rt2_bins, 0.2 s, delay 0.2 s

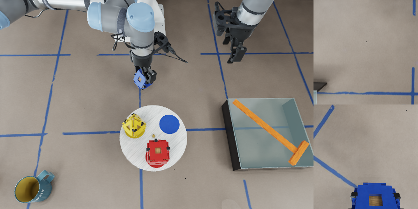R 393 10 106, 0 0 -100, 83 55 0, 69. L 362 336 204, 0 0 -100, -100 1 0, 88. Camera 846 8 819, -41 7 -91, 5 100 5

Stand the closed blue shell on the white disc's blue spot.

0 149 135 157 128 128 128 173 128 128 128 128 128 128 0
